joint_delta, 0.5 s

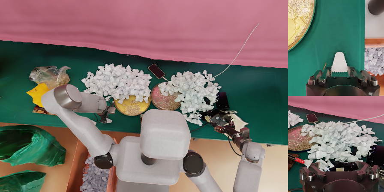R joints -132 52 110 122 50 -33 -53, 300 -448 181, 75 31 -58, 39 -92 1, 88. L joints 89 62 -19 -129 -61 8 22, 285 315 24, 0 0 -100, -100 2 0, 36. Camera -116 31 1236, 46 2 -89, 8 -100 2

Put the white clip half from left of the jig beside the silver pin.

L515497497503502503490493
